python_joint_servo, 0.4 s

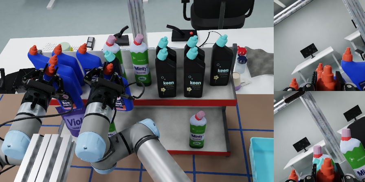R joints 125 -70 81 -191 -124 31, 634 41 599, 100 0 0, 0 -85 -52, 32. L joints -90 -87 -108 14 91 31, 631 245 600, 100 0 0, 0 -86 -52, 31. Camera 13 -198 1196, 65 17 -74, 11 -99 -13
right.servo_j([2.184, -1.229, 1.418, -3.327, -2.160, 0.545])
right.gripper.move(0.032)
left.servo_j([-1.566, -1.521, -1.877, 0.248, 1.585, 0.535])
left.gripper.move(0.031)

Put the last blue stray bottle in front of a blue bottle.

right.servo_j([2.324, -0.878, 0.883, -3.140, -2.300, 0.548])
right.gripper.move(0.000)
left.servo_j([-1.209, -1.557, -1.843, 0.243, 1.229, 0.541])
left.gripper.move(0.000)
